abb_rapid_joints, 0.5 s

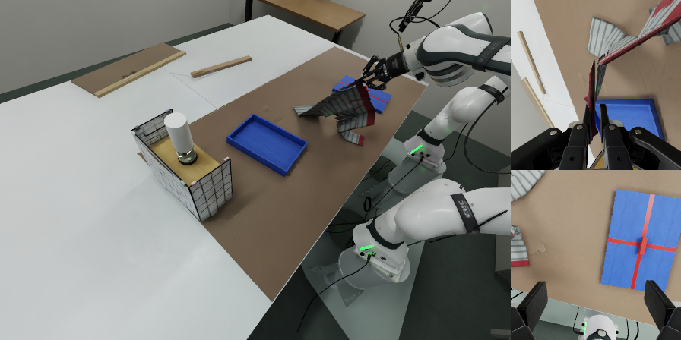R joints 3 -18 3 -101 6 88 -7, 451 -298 408, 7 9 -99, 23 -97 -7, 87. L joints -17 -32 -25 -137 19 136 54, 425 101 307, 63 3 -78, -75 27 -60, 12. Camera 264 981 717, 32 -49 -81, -74 -66 11
T_ROB_R: MoveAbsJ [2.8,-17.6,3.3,-100.9,6.1,87.6,-6.5], vmax, fine, tool0;
T_ROB_R: g_MoveTo 87.5;
T_ROB_L: MoveAbsJ [-16.8,-31.9,-24.9,-137.4,18.9,135.8,54.3], vmax, fine, tool0;
T_ROB_L: g_MoveTo 12.4;

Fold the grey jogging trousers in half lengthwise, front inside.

T_ROB_R: MoveAbsJ [5.4,-25.5,3.3,-106.7,10.1,91.1,-11.3], vmax, fine, tool0;
T_ROB_L: MoveAbsJ [-17.6,-33.5,-24.8,-127.6,18.9,120.0,61.3], vmax, fine, tool0;
T_ROB_L: g_MoveTo 0.0;
